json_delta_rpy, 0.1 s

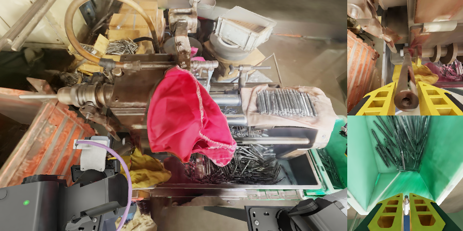R 222 -753 -150, -20 -16 -97, 11 -98 14, 4. L 149 191 82, 67 3 -74, -1 -100 -5, 26. Camera 48 1 539, 48 1 -88, 1 -100 -1

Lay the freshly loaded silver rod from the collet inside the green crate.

{"right": {"position": {"x": 0.1, "y": 0.1, "z": -22.7}, "rotation": {"roll": -0.1, "pitch": -0.1, "yaw": 0.1}, "grip": 0.00}, "left": {"grip": 0.00}}
